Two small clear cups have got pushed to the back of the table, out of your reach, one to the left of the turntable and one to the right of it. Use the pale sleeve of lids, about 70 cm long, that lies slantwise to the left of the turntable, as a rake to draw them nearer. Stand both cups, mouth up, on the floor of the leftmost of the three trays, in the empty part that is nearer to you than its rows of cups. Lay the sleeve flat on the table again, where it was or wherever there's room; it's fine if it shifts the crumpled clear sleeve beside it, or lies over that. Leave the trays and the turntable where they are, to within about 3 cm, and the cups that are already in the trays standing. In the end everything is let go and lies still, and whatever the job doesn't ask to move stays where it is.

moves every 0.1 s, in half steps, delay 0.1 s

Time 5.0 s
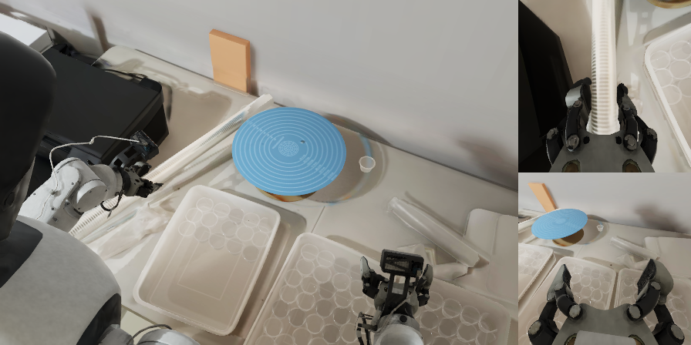C554 R564724359518526595598500482121e493715249 L429751430545573552572505431040e356723336

L509372513476498474490
L513372511476498474490
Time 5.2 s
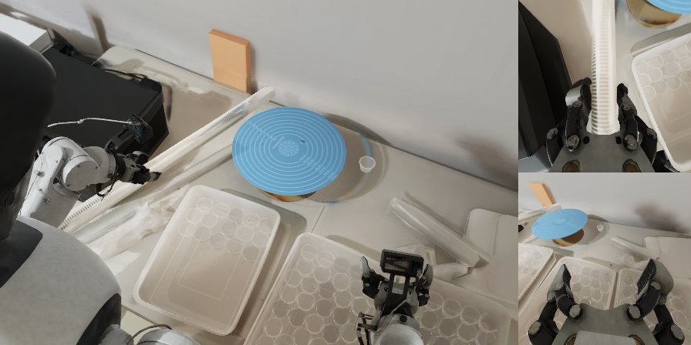C554 R564724359518526595598500482121e493715249 L430739431551574544572491431040e361722340

L534382494475494478490
L551394481475490484490e446468627
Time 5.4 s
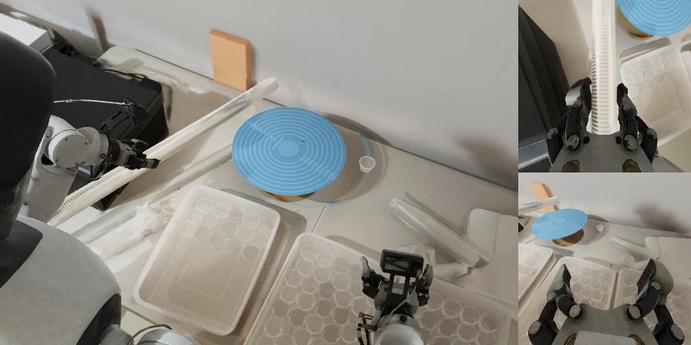C554 R564724359518526595598500482121e493715249 L432728430556574538573479435040e364720347

L574410463475490490490e385438673
L569428458476488501490e407412677
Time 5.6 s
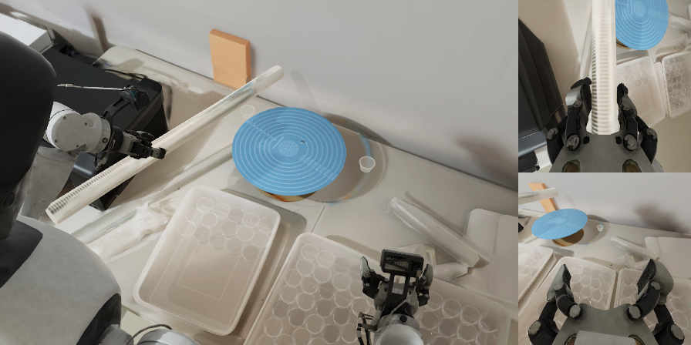C554 R564724359518526595598500482121e493715249 L440719426559574532574467441040e358715361

L577432453476490503490e467396652
L577430459478492503490
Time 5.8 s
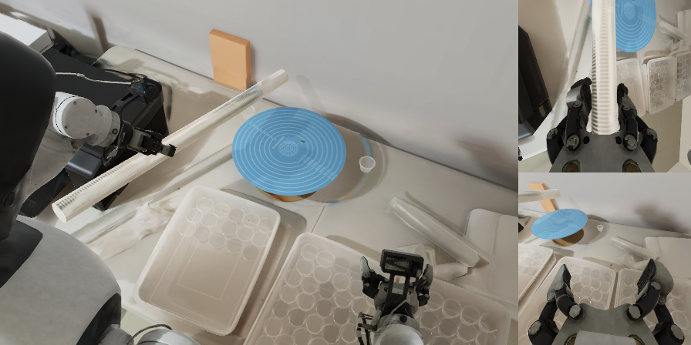C554 R564724359518526595598500482121e493715249 L448713420558577526576461448040e353707376

L576422469478498505490
L578416475478504507490e552376593
